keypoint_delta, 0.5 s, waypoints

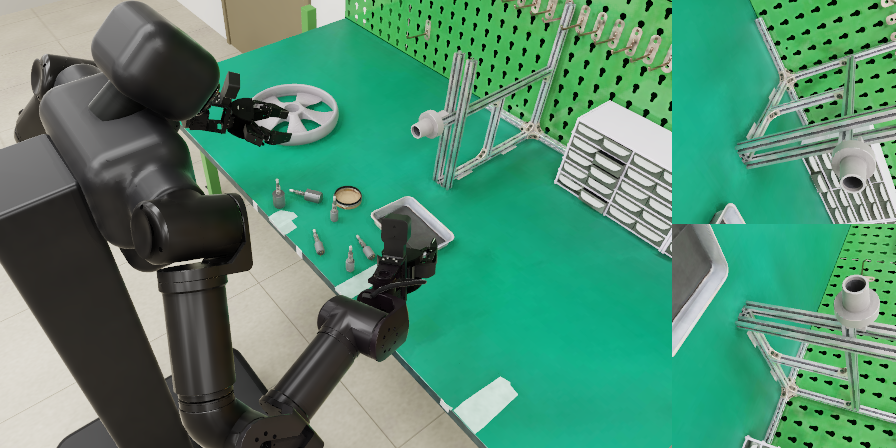R 172 870 809, 36 28 89, 93 -17 -33, 62. L -125 857 1209, 94 28 19, 13 23 -97, 61. Camera 1059, 0 71 71, 100 0 0

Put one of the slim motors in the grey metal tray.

R514456472410573444409576518 L490460514409582415490592396
